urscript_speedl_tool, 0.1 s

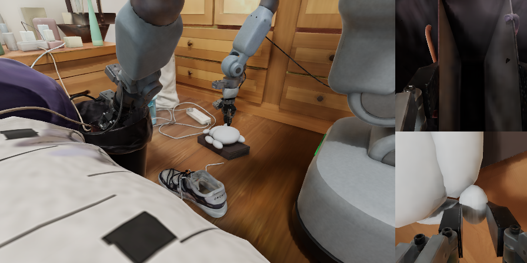R 152 493 933, 0 100 0, -43 0 90, 22. L -308 350 634, -56 74 37, 55 -1 84, 57. Camera 580, 0 49 87, 100 0 0

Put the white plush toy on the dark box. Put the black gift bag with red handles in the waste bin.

speedl(in_tool([0.000, 0.000, 0.005, -0.02, 0.01, -0.02]), a=5) # right
rq_move(140) # right
speedl(in_tool([-0.019, 0.006, 0.000, -0.01, -0.05, 0.02]), a=5) # left
rq_move(54) # left
